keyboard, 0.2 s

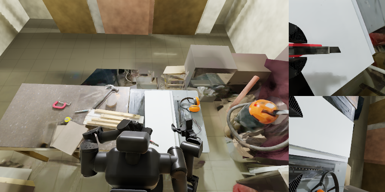R 303 1169 514, -19 59 78, 97 0 24, 105. L 52 1258 390, 46 86 -22, -43 0 -90, 29. Camera 1357, 2 83 55, 100 -2 0

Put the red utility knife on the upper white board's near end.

L> d49 f8 s17 e4 x29
